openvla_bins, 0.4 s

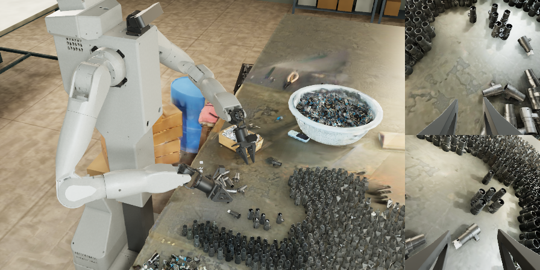R 107 256 1783, 86 47 21, 12 21 -97, 58. L 211 116 1921, 29 95 -13, -92 23 -33, 30. Camera 1310, 0 -83 -56

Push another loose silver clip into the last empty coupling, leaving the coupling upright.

129 129 131 98 83 111 146 128 128 128 128 128 128 88
